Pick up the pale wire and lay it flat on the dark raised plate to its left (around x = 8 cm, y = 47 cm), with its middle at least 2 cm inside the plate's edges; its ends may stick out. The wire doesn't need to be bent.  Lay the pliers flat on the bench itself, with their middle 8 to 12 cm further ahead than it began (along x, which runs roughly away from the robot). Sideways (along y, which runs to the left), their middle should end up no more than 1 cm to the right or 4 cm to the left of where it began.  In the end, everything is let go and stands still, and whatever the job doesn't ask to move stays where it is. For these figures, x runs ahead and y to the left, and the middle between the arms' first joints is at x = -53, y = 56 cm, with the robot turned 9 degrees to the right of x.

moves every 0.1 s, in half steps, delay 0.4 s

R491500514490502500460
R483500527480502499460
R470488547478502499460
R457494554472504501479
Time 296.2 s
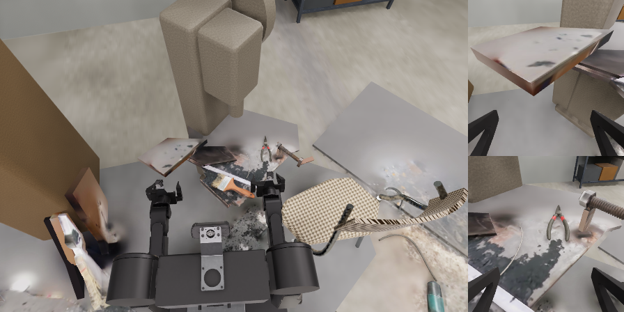C560 R533785392493535593600500507099e551783273 L424787385497538592600498504099e418783264

R453508552468502502495
R453514552468502502500
R462520550466504500500
R458524548466502500500e479480593
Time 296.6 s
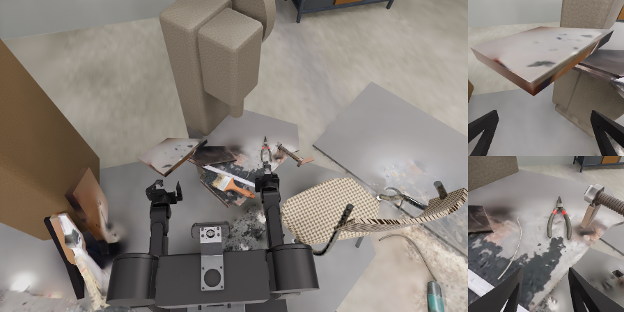C560 R531786397496550587600499505046e549784282 L424787385497538592600498504099e418783264

R468516533480500501500e497484560
R475520527482500499500
R483530521476502499500
R479530525476502499500
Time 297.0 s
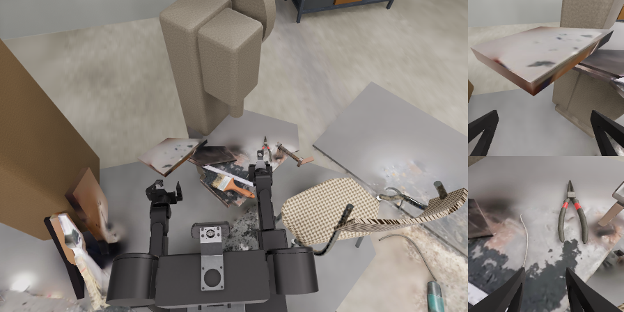C560 R525788405499569572600500502043e543782298 L424787385497538592600498504099e418783264

R479508521488500499500
R477512513492498502500e503488528
R482518509490500502500e507488524
R486522509488498499500
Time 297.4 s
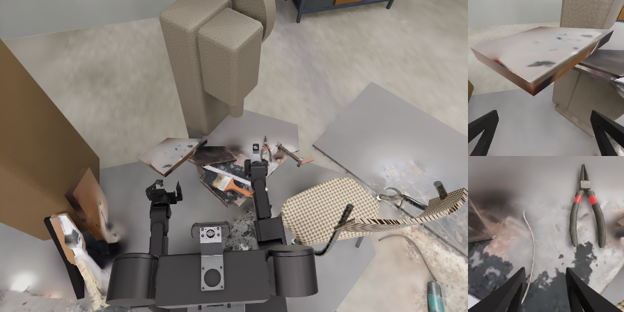C560 R522792410500579561600499500043e542779308 L424787385497538592600498504099e418783264

R499512516492502498500
R499510512494502498500
R496514508
R492516508e509492512
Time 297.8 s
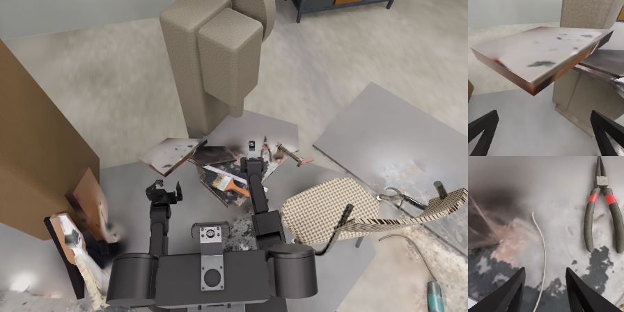C560 R518794412499583556600500500043e541777314 L424787385497538592600498504099e418783264

R494512506e513492513
R498504504
R506500504
R502500504
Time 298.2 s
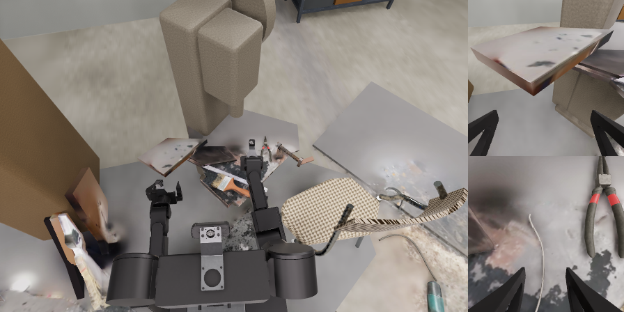C560 R518796414501585553600500499043e541776316 L424787385497538592600498504099e418783264

R502500504
R502500504
R502500504
hold
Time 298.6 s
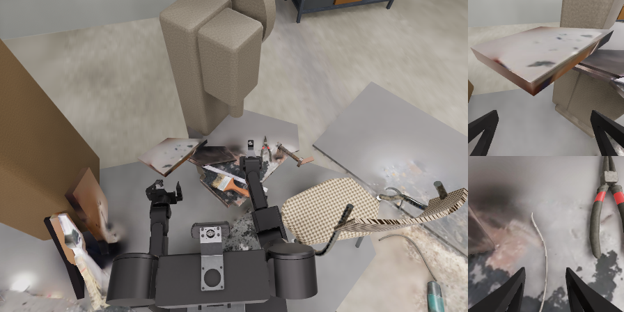C560 R517797414501585553600499499043e543775317 L424787385497538592600498504099e418783264

hold
hold
hold
R500504498
R500508496
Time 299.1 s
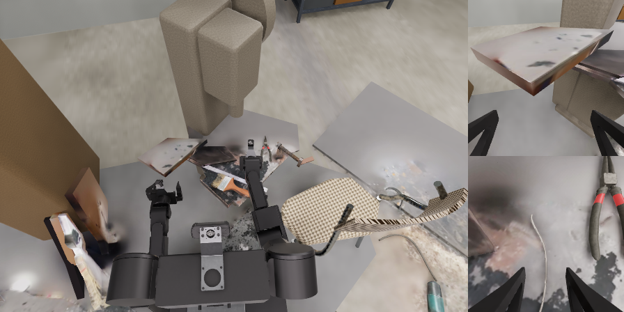C560 R518797414501585553600499499043e543775317 L424787385497538592600498504099e418783264

R500512496
R498516494
R498520494
R498520494e512500499
R498522492e514500499
R504522494
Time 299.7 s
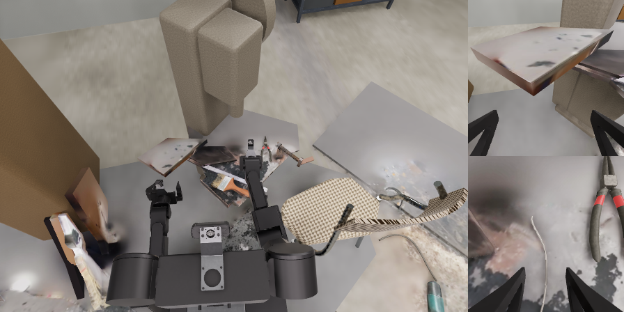C560 R517797415501585553600499499043e543775317 L424787385497538592600498504099e418783264

R502522494
R498522492
R498524492
R498526490
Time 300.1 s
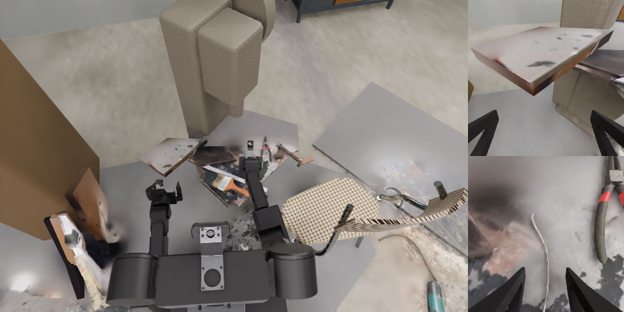C560 R517800415501584554600500500043e544775318 L424787385497538592600498504099e418783264

R498530490
R499536488494500500500
R500500500500500500500
R500500500
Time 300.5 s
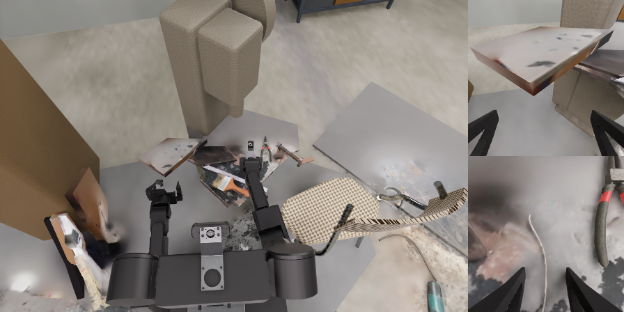C560 R518801416501584555600499499043e545775318 L424787385497538592600498504099e418783264

hold
R500504498
R500510498500500500486
R500516498500500500486
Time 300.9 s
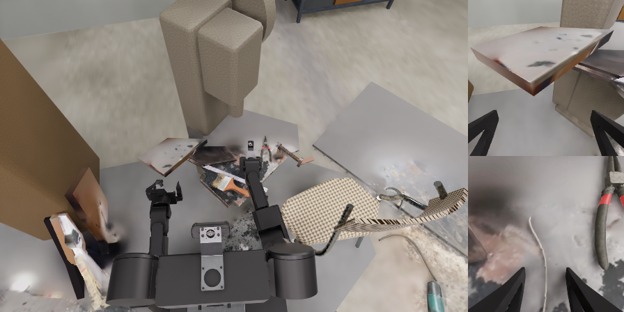C560 R518801416501583556600500499043e545775318 L424787385497538592600498504099e418783264

R500518494498500500463
R502516494496500500471
R502514494496502500485
R504512494
R504514492
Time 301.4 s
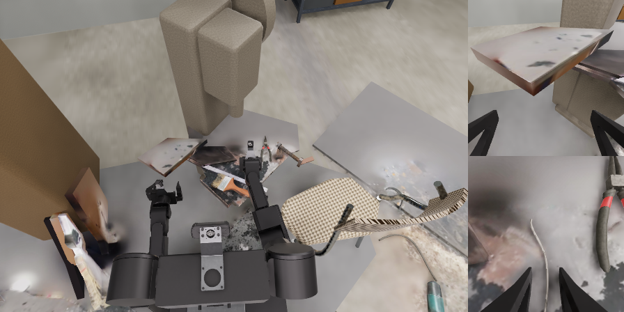C560 R517801417500582557600500500022e545775318 L424787385497538592600498504099e418783264

R504512494
R504512494
R504512494
R502512494
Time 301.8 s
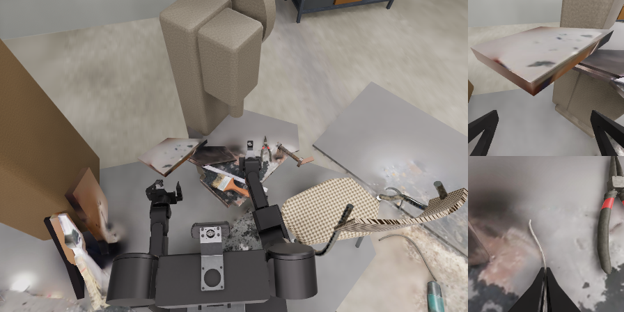C560 R517801417500582557600500500002e545775318 L424787385497538592600498504099e418783264

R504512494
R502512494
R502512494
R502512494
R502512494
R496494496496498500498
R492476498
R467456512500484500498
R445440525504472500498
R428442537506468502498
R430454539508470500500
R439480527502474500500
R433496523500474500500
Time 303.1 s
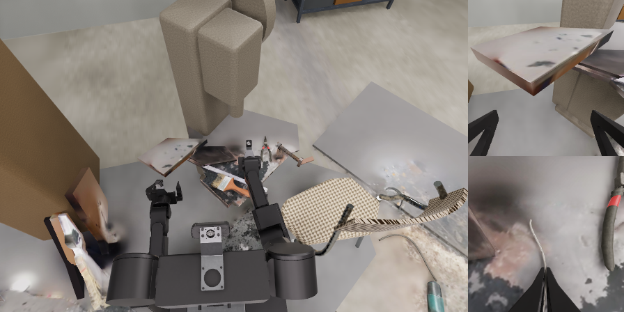C560 R514799417497585553600500506001e544774320 L424787385497538592600498504099e418783264

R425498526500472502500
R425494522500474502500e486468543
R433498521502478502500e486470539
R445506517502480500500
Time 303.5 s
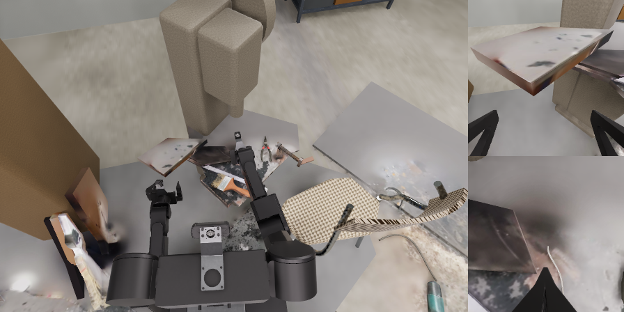C560 R504793423487584553597499525000e544768329 L424787385497538592600498504099e418783264

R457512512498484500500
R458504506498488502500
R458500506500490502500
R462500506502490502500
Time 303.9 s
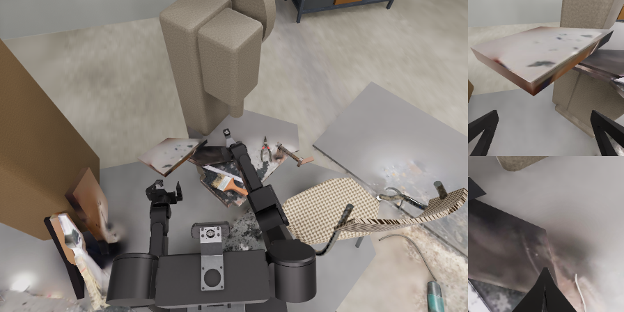C560 R493793427479583551592499540000e542764335 L424787385497538592600498504099e418783264

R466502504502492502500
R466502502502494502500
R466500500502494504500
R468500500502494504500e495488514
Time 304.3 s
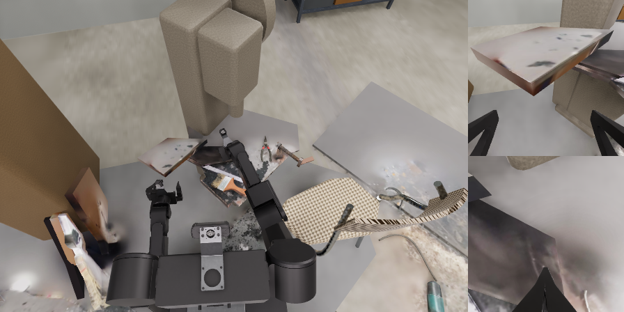C560 R489796430476584548589499546000e541761339 L424787385497538592600498504099e418783264

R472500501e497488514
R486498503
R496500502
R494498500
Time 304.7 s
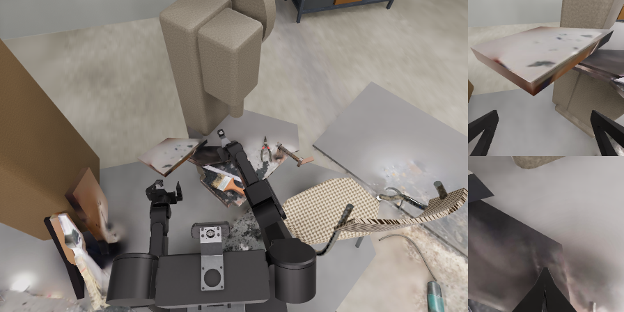C560 R486799431474584548588500548000e539759340 L424787385497538592600498504099e418783264

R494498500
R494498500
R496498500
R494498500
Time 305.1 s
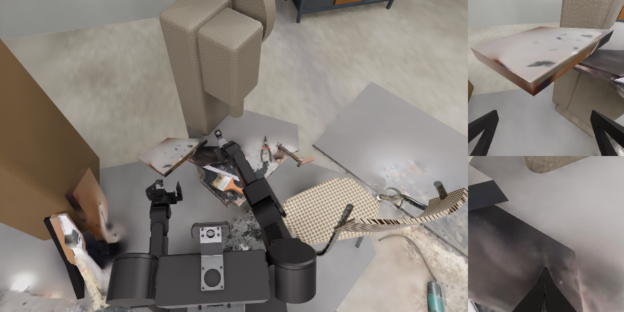C560 R483799431472583548587500550000e539758342 L424787385497538592600498504099e418783264

R494498500
R496498500
R496498500
R494498500
R496498500
R494498500
R496498500
R496498500
R496498500
R496498500
R496498500
R500482498500498498540
R504468496500498500540
R521456487502504500536
R537448480504510502515
R553458471504512502500
R564474465502514502500
R557476473504514502500
R553480473504512502500
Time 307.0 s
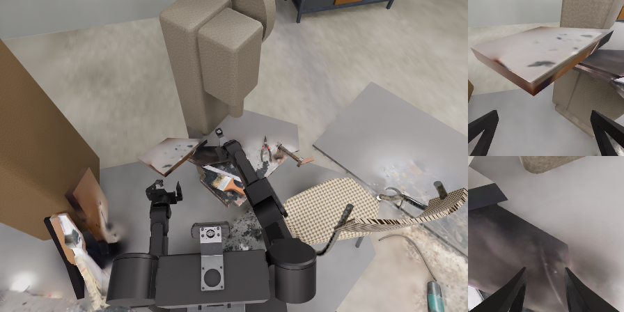C560 R485795430475585546587499549040e540758341 L424787385497538592600498504099e418783264

R555486473504512502500
R551492478504512500500
R547498480502510500500
R533496484502508500500
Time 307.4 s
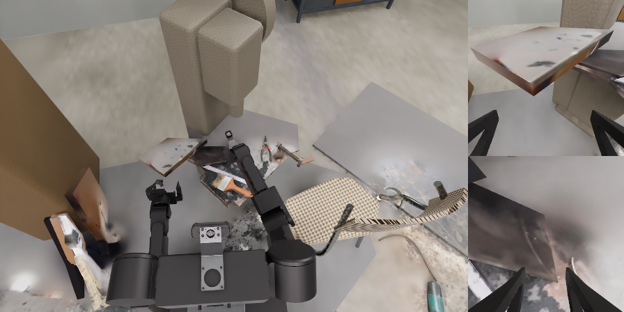C560 R496792423479585547591500541043e548764334 L424787385497538592600498504099e418783264

R535498484502508500500
R529498489502506500500e523504485
R522500491504506500500e521502489
R516498493
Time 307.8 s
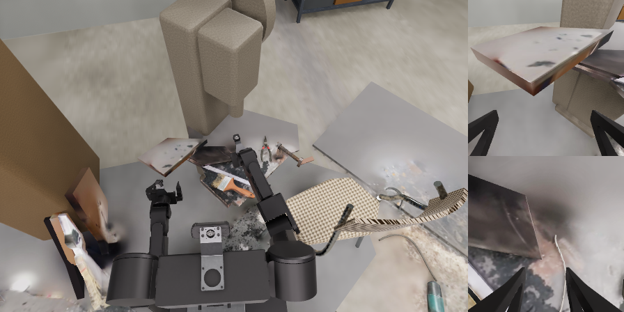C560 R505792418482586548594500535043e553767328 L424787385497538592600498504099e418783264

R507504488
R507506488500500502500
R508502492
R506502494
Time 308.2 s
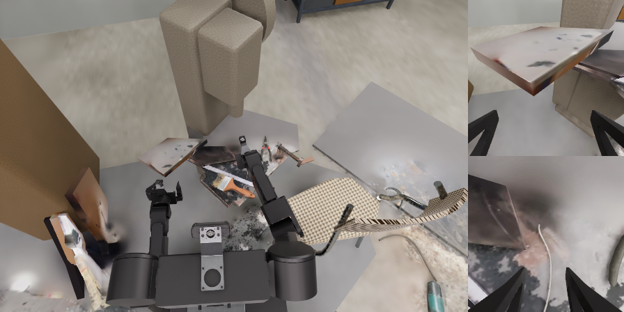C560 R510793416486586550596499530043e556768326 L424787385497538592600498504099e418783264

R506504494
R506504492
R504500494
R502496498
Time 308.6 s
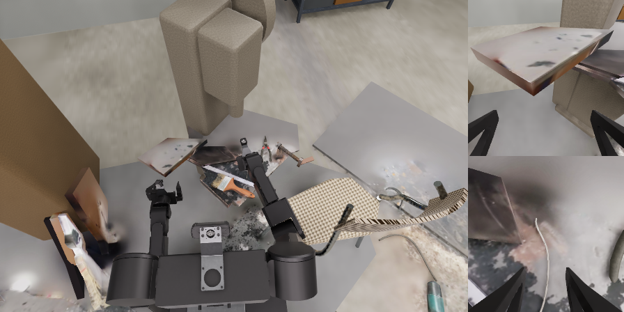C560 R512795415486586549596499529043e557769324 L424787385497538592600498504099e418783264

R502494500
R502494498
R502494498
R500494498
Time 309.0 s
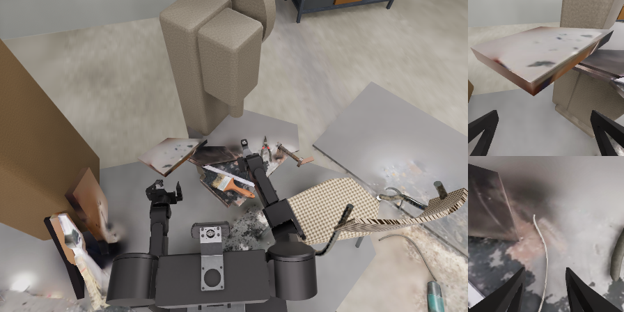C560 R512797414486586549596499529043e558769323 L424787385497538592600498504099e418783264

R502494498
R502494498
R500494498
R502496500
R500496500
R500496498
R502496500
R500496498
R502496498
R502496498
R500496498
R502496498
R502496498
R502496500
R500496498
R502496498
R502496498
R500496498
R502496498
R500500498
R500504496
R502508494
R502510494
R502512496
R502514498
R504518496
R504522494
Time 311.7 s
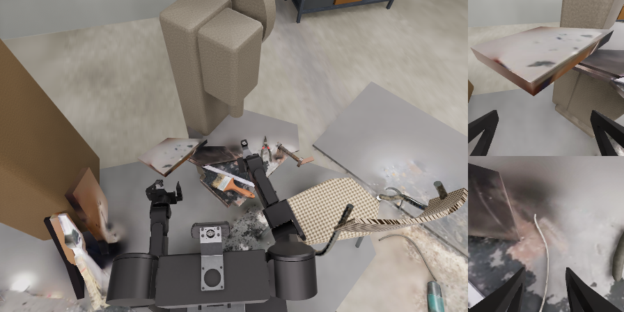C560 R512797414485585550596499529043e558769323 L424787385497538592600498504099e418783264

R502522496
R502518498
R500518496
R500520496
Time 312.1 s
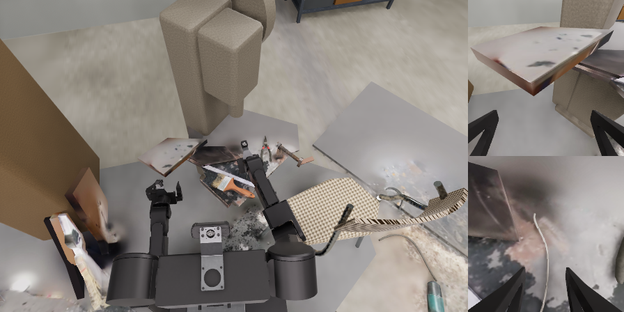C560 R512799414485585551596500529043e558770322 L424787385497538592600498504099e418783264

R498520494
R500500500500500500500
hold
hold
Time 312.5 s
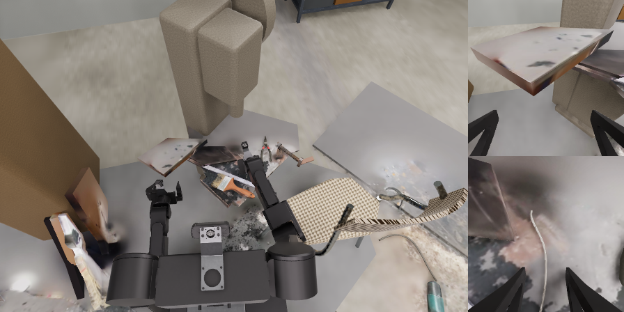C560 R513801414485585551596499529043e558770322 L424787385497538592600498504099e418783264

hold
R500506500500500500487
R500512500500500500487
R502512500500500500462
R502512498498500500470
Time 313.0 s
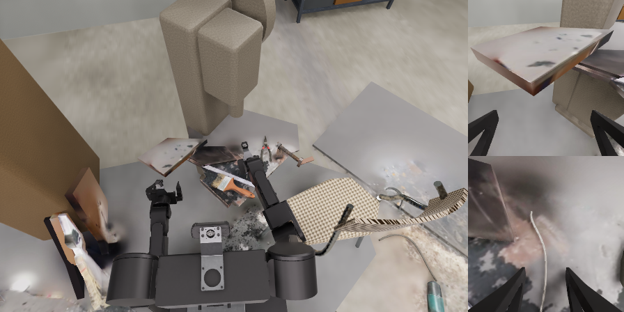C560 R512801415485584551596499529043e558770322 L424787385497538592600498504099e418783264

R502512496498502500484
R504512496
R504512496
R502512496
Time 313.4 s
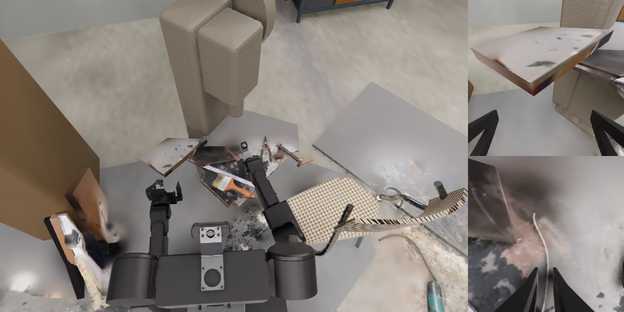C560 R512801415484584552595499531009e558770322 L424787385497538592600498504099e418783264

R502512496
R502512494
R502512496
R502512494
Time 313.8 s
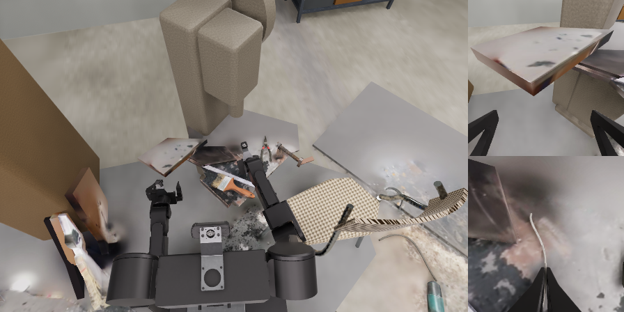C560 R512801415484584552595499530002e558770322 L424787385497538592600498504099e418783264

R502512496
R502512494
R502512494
R502512494
R500500496
R500488496
R498474500
R494460506
R492456510
R489454515
R491462514
R494472510
R494480508
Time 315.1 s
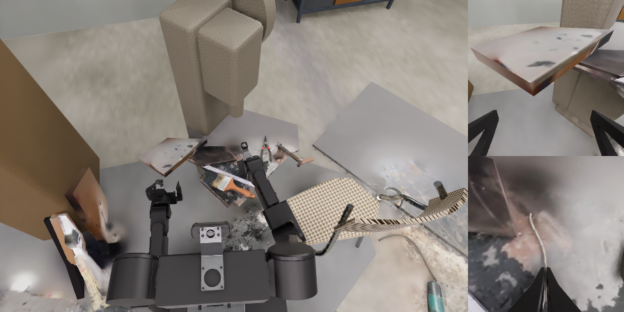C560 R512800413485586549596500530002e558770322 L424787385497538592600498504099e418783264

R494482508
R494482508
R496482506
R496482506
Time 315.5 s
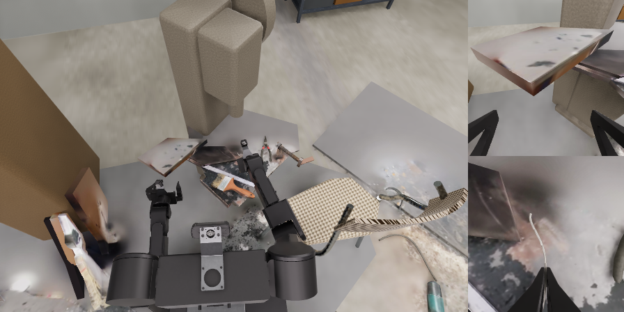C560 R512797414485586550595499530002e558769323 L424787385497538592600498504099e418783264

R496482506
R496484506
R496484506
R498486506
R498484508
R498488506
R498490504
R498492504
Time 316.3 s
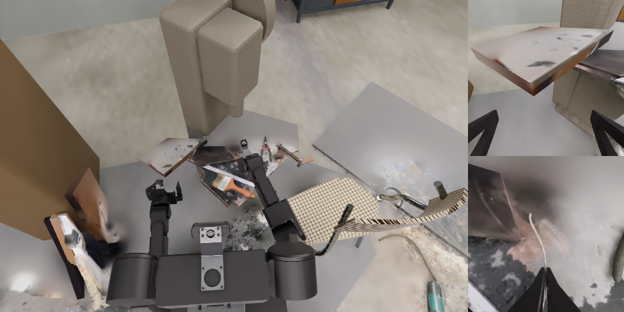C560 R512797414485585550595499530002e558769323 L424787385497538592600498504099e418783264

R500492504
R500492504
R500492504
R498492504
R498492504
R500494502
R498494502
R500494502
R500494502
R500494502
R490492508
R479490513500498500498
R461490520500494500498
R449496522500490500498
R437504523498486498498
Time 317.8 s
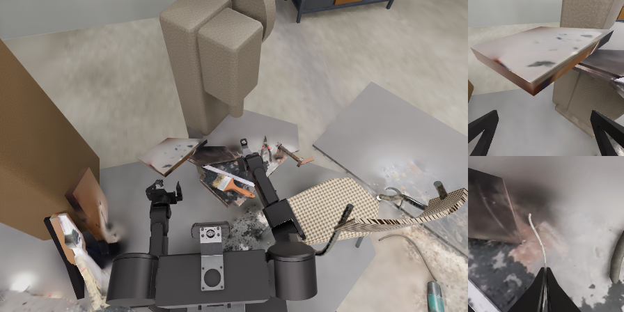C560 R512795415485585551595499530002e557769324 L424787385497538592600498504099e418783264

R431508525496484498498
R424508530496482500498
R429510529496484500498
R447516515494490500498
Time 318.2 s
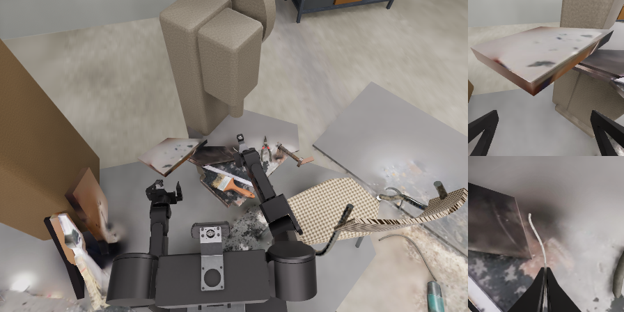C560 R506792419483584552594499533002e554766329 L424787385497538592600498504099e418783264

R456524508494490500498
R460526508496490500498
R462522508496492500498
R466516504496494500498
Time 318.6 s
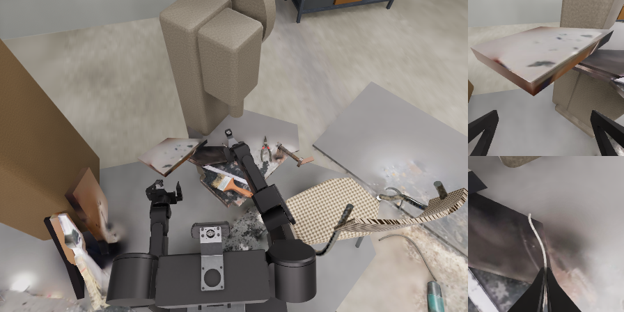C560 R494791426478584550591499542002e548762336 L424787385497538592600498504099e418783264

R472518501496494500498
R476522499
R478522499
R478522499498496500498
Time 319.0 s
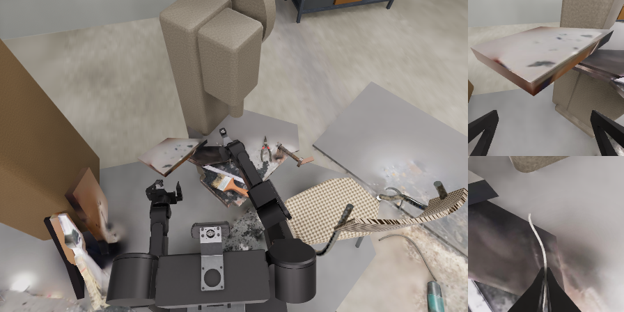C560 R489793429476584548589499546002e544759340 L424787385497538592600498504099e418783264

R480516499
R484518495
R484520495
R486518493e500492508
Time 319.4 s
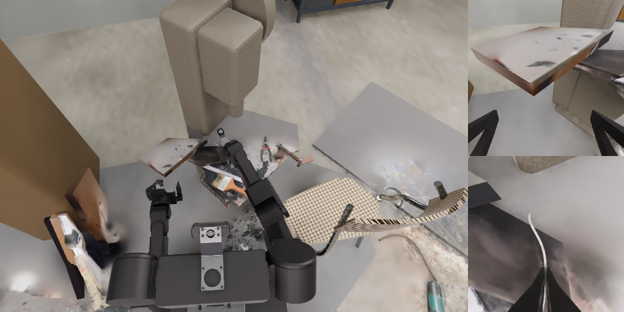C560 R486796430475584548588499548002e542758341 L424787385497538592600498504099e418783264

R488512493e500492508
R496506498
R504506500
R504506500
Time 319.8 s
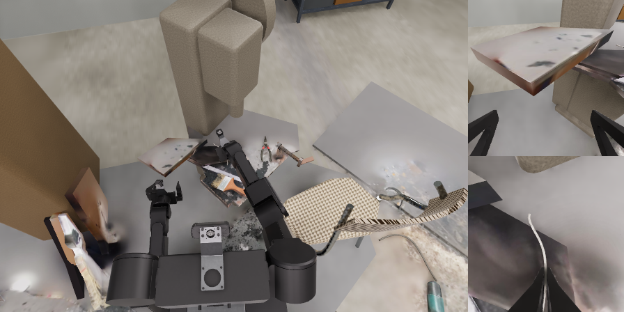C560 R485798430474584547588500548002e541758342 L424787385497538592600498504099e418783264

R506508500
R504508500
R506508500
R504506500
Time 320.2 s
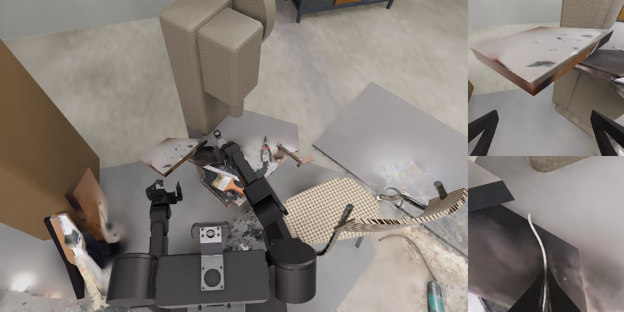C560 R482798429473584547587500550002e541757343 L424787385497538592600498504099e418783264

R504506500
R504506500
R504506500
R504506500
R504506500
R502504500
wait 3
R502502498500498500532
R502502498500498500532
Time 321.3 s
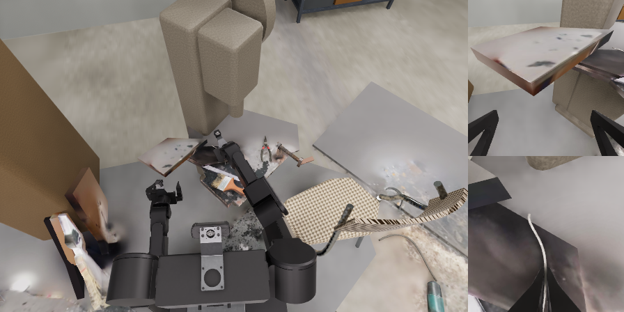C560 R483799430473584546587500550002e541757343 L424787385497538592600498504099e418783264

R502502500500500500524
R504502500500500500505
R504502498
hold
R504502500
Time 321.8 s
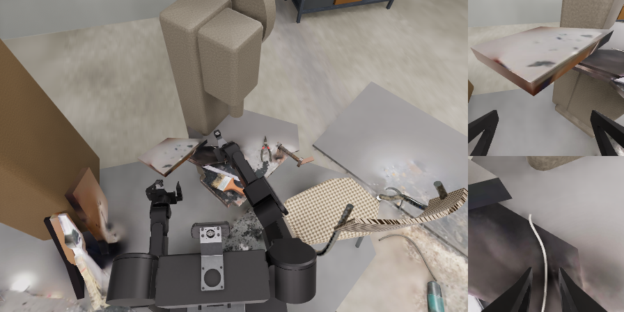C560 R483799430473584546587500550030e541757343 L424787385497538592600498504099e418783264

R508484498500502500513
R512466499500502500513
R532448502508510502508
R552440501516520505500
R568456495518522507500
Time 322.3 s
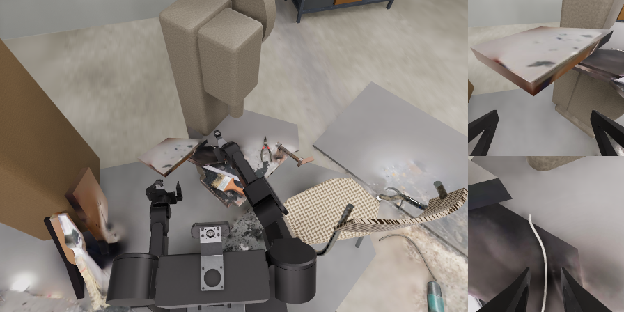C560 R483799430473584547587500550033e541757343 L424787385497538592600498504099e418783264

R575482486514520507500
R575492488512520505500
R574490492514520505500
R574492492516522505500
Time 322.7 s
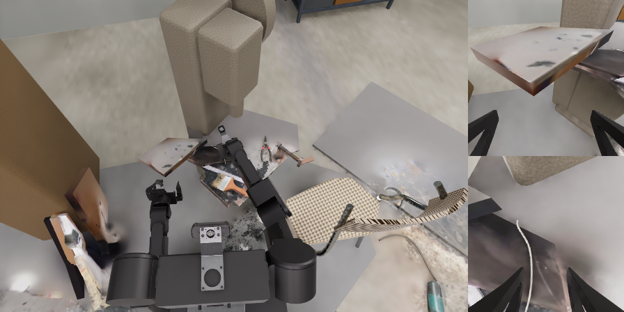C560 R489789430477582553591498542045e545758341 L424787385497538592600498504099e418783264

R575500490514522505500
R577510488512520505500
R577510490512520505500
R567508489510518504500
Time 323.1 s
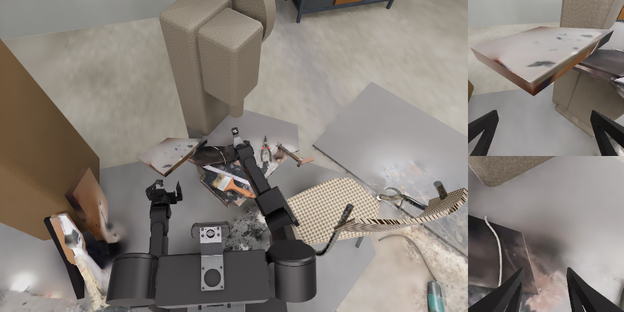C560 R503788429484576563596497529045e552763333 L424787385497538592600498504099e418783264

R557510491508516502500
R546510492508514502500
R544510492506512502500
R536508492504508502500
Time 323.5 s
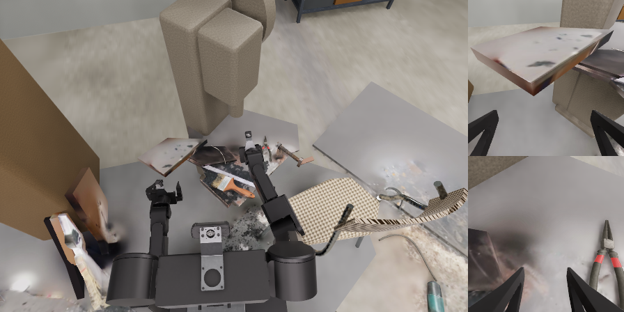C560 R515789428490570570599498517045e557767327 L424787385497538592600498504099e418783264

R530508493504508502500
R526506493504508502500
R524508493502506502500
R522508493502504500500
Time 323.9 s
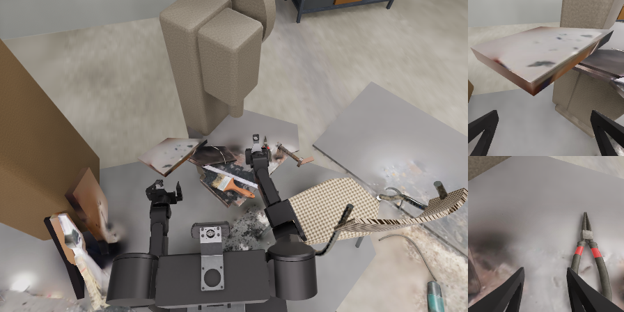C560 R524791427495566575600499507045e559769322 L424787385497538592600498504099e418783264

R524508493502506500500
R524510493
R524514493
R520510495
